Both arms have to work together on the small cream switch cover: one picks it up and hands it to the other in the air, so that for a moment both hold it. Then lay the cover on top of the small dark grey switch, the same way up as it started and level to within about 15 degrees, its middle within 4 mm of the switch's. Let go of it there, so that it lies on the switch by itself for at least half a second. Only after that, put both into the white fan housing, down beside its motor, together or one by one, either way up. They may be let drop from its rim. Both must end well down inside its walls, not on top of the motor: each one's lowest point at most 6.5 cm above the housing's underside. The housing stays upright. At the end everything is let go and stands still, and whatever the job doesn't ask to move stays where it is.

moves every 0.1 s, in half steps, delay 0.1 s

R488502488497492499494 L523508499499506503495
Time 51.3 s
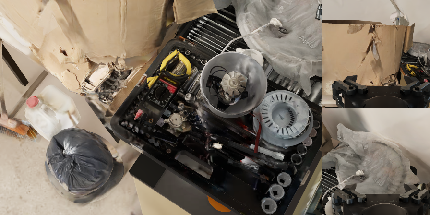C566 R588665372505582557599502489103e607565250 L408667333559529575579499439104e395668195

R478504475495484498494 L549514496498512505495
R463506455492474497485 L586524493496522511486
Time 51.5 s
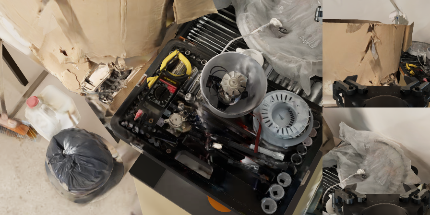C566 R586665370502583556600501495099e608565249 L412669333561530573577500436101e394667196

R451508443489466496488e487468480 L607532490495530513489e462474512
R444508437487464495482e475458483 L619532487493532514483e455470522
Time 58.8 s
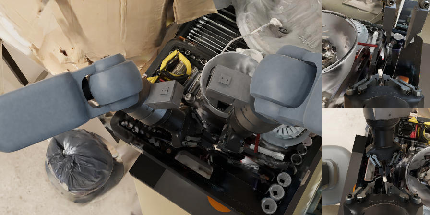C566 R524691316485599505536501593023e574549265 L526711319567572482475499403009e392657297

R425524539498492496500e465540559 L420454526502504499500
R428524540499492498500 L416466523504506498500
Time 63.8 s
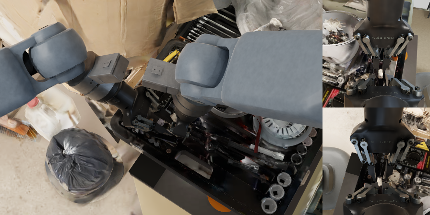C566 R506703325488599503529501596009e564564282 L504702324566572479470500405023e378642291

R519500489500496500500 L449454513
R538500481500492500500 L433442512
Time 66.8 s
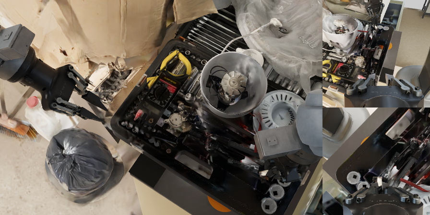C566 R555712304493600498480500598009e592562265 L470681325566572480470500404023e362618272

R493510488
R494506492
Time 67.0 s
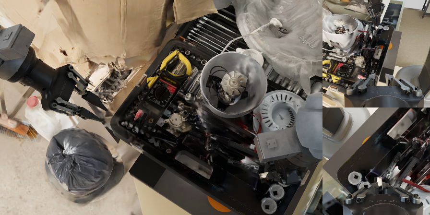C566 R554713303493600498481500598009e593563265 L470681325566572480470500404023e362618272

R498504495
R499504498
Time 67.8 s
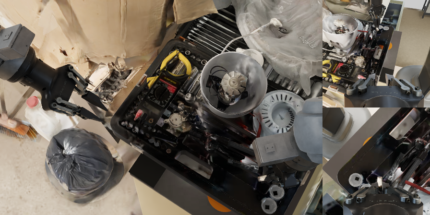C566 R554715302493600498481501598009e593565266 L470681325566572480470500404023e362618272

R500506500
R502506499
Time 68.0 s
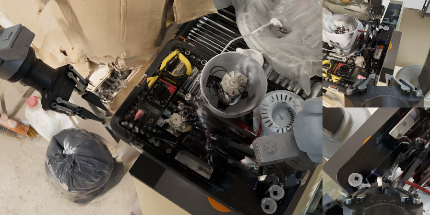C566 R554715302493600498481501598009e593565266 L470681325566572480470500404023e362618272

R500500500
hold
R500498500
R500496500
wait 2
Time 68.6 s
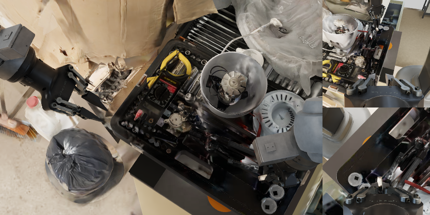C566 R555715303493600498481500598009e593564266 L470681325566572480470500404023e362618272

hold
hold
R499500498500500500514
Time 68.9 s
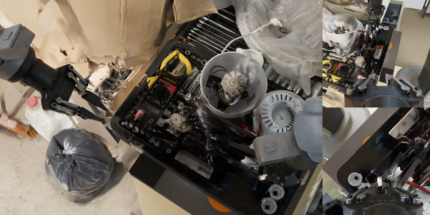C566 R555715303493600498481500598009e593564266 L470681325566572480470500404023e362618272

R499498498500500500507
R499496498500500500508
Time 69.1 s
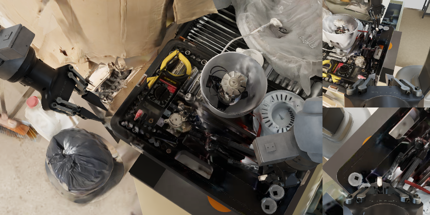C566 R554715302493600498480500598017e593564266 L470681325566572480470500404023e362618272

R500496500
R500498500500500500507
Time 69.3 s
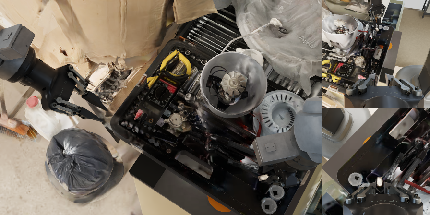C566 R554715302493600498480500598019e593564266 L470681325566572480470500404023e362618272

R500498500500500500506
hold
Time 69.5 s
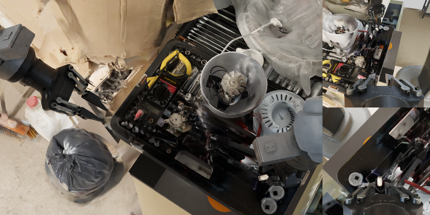C566 R555714302493600498480500598023e593564265 L470681325566572480470500404023e362618272

hold
hold
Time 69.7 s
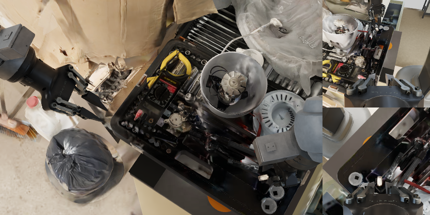C566 R554714302493600498480500598024e593564265 L470681325566572480470500404023e362618272

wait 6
R495506498
R492510497
R494512496
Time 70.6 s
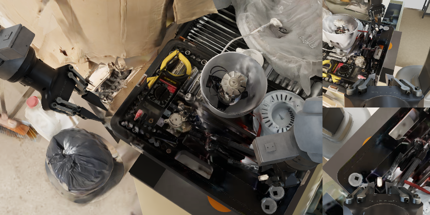C566 R554715302493600498480500598024e593564266 L470681325566572480470500404023e362618272

R497510499
R500508500
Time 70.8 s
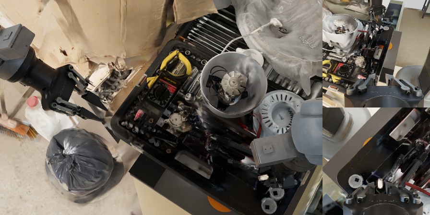C566 R553716302493600498480501598024e593565267 L470681325566572480470500404023e362618272

R501508502
R503508503
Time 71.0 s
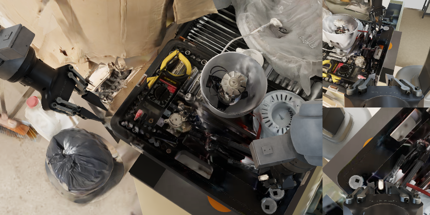C566 R553717302493600498480501598024e593565267 L470681325566572480470500404023e362618272

R503508503
R500500500
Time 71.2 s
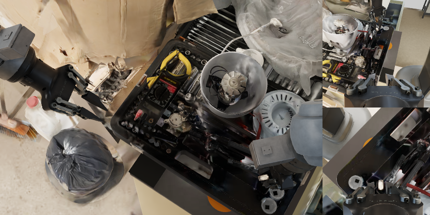C566 R553717302493600498480501598024e593566267 L470681325566572480470500404023e362618272

hold
hold
hold
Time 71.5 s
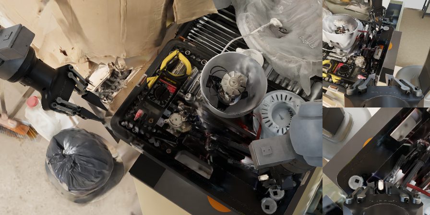C566 R553717302493600498480501598024e593565267 L470681325566572480470500404023e362618272

hold
R500500500500500500495
R500500500500500500495
R500500500500500500492
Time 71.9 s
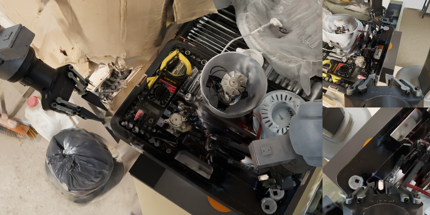C566 R553717302493600498480501598021e593565267 L470681325566572480470500404023e362618272

R500500500500500500492
R500500500500500500492
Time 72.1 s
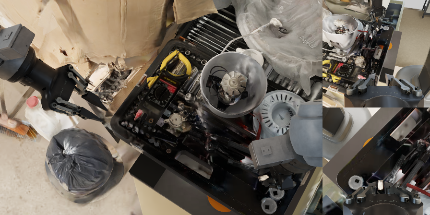C566 R553717302493600498480501598017e593565267 L470681325566572480470500404023e362618272

R500500500500500500493
R500500500500500500495
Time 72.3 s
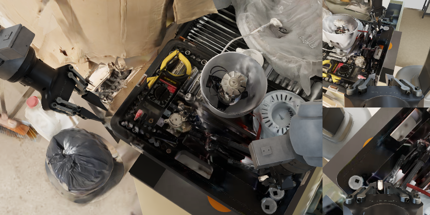C566 R553717302493600498480501598016e593565267 L470681325566572480470500404023e362618272

R500500500500500500495
R500500500500500500506
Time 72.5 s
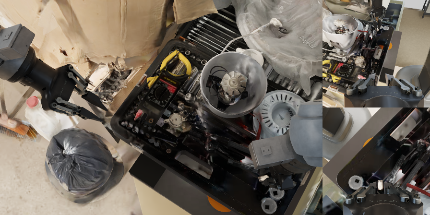C566 R553717302493600498480501598016e593565267 L470681325566572480470500404023e362618272

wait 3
R501488506
R498476512
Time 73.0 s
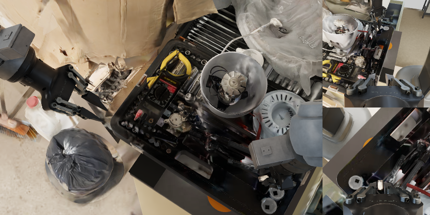C566 R553716301493600498480501598016e593565267 L470681325566572480470500404023e362618272

R493454525
R492436532
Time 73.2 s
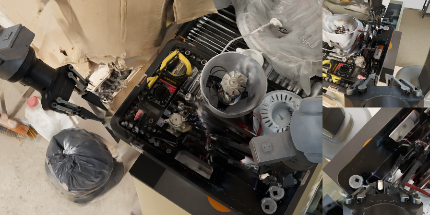C566 R553712303493600497481502598016e592562265 L470681325566572480470500404023e362618272

R492416543
R492404547
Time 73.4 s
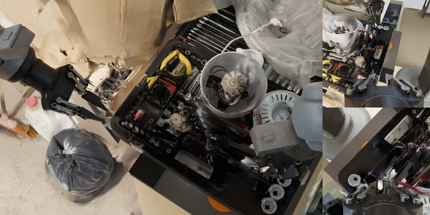C566 R552704306493600497480502598016e591558262 L470681325566572480470500404023e362618272

R491400554
R491400554
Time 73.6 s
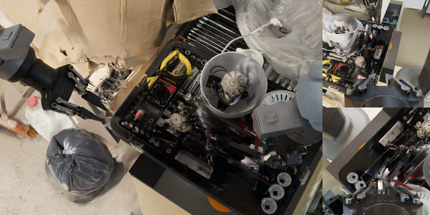C566 R551694310493600497480502598016e589554259 L470681325566572480470500404023e362618272

R490408561503502501500
R487416571503504501500
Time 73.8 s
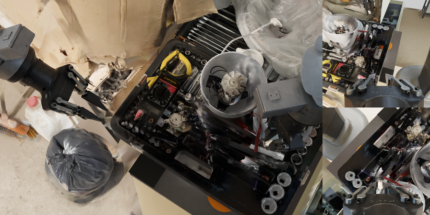C566 R550685315493600497481502598016e587551257 L470681325566572480470500404023e362618272

R488444573502522499500
R487466569504540498500
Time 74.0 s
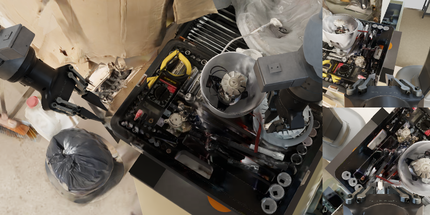C566 R548678322492600498488501599016e585550257 L470681325566572480470500404023e362618272

R489486566502546499500e496520530
R487492569501544502500e494526535
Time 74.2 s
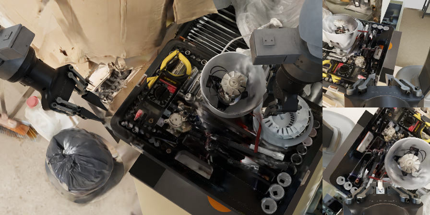C566 R547676328493600500505501600016e583551260 L470681325566572480470500404023e362618272

R485498572501544502500
R487498575502544499500
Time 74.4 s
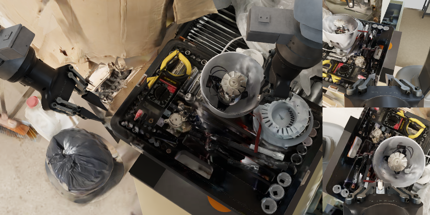C566 R545676335492600500521501598016e582553264 L470681325566572480470500404023e362618272

R485502572502544499500
R487504569502546499500
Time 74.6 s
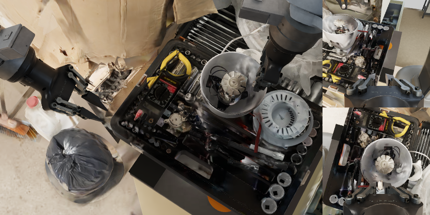C566 R544676342493600502537501593016e579556268 L470681325566572480470500404023e362618272

R488514562500528500500e452516540
R489522559500508500500e449518542
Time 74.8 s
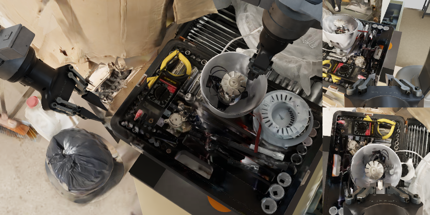C566 R542678348492600502548502588016e575558272 L470681325566572480470500404023e362618272

R498524546
R499522533
